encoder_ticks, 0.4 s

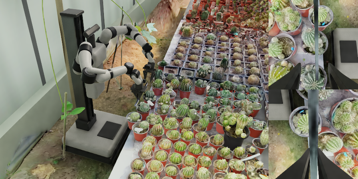R joints -66 53 -67 -126 -4 62 -75, 390 -121 266, -1 1 -100, 100 0 -1, 11. L joints -58 69 -57 -124 34 26 -52, 392 82 295, 0 -61 -79, -100 0 0, 42. Camera 846 -1447 1299, -29 77 -56, 94 35 0
1294,2651,1288,614,2002,2752,1196,11,1392,2829,1394,642,2437,2344,1452,42

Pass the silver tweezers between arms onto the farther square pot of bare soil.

1292,2651,1288,615,1999,2754,1197,0,1392,2829,1394,642,2437,2344,1452,41
